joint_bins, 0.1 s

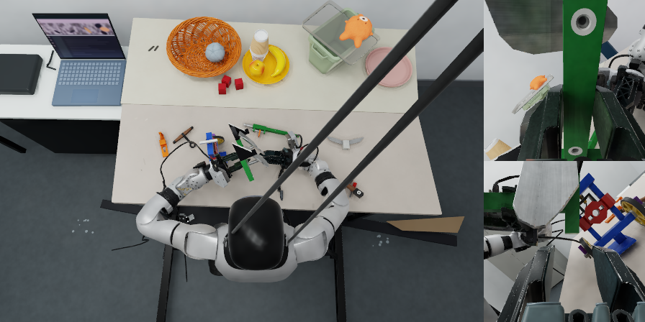R joints -50 -43 54 36 91 17 77, 288 -36 101, 2 99 17, 68 11 -72, 31. L joints -33 67 -45 -14 -21 -38 -6, 256 26 183, 35 -91 21, -63 -39 -66, 20. Camera -37 39 1046, 31 0 -95, 1 -100 1

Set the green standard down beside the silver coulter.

128 123 129 138 126 129 143 101 128 128 128 128 128 128 128 0
